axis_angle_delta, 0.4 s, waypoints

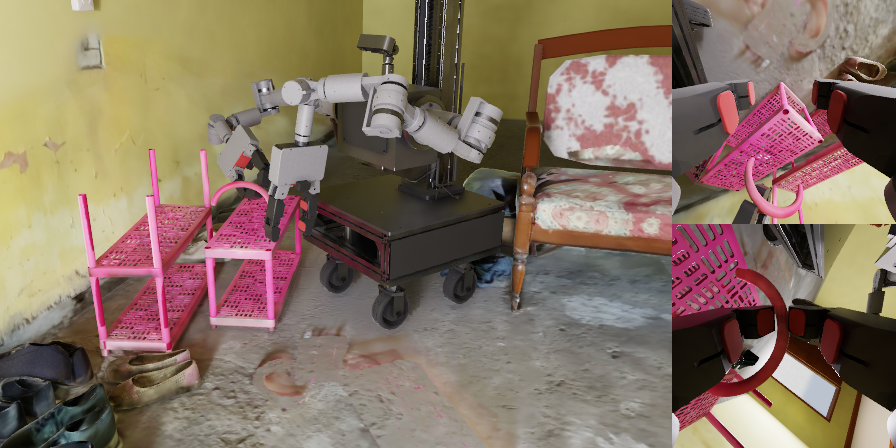R 356 -235 448, 5 92 -40, -42 38 82, 3. L 405 38 387, 10 -15 -98, 99 8 9, 106. Camera 1239 1547 1042, -52 -78 -34, -83 56 0

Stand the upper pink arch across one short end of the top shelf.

right position: 9.0 12.1 -2.5; rotation: 0.75 0.31 -0.58 21.2; gripper: 0.0
left position: 0.0 0.0 0.0
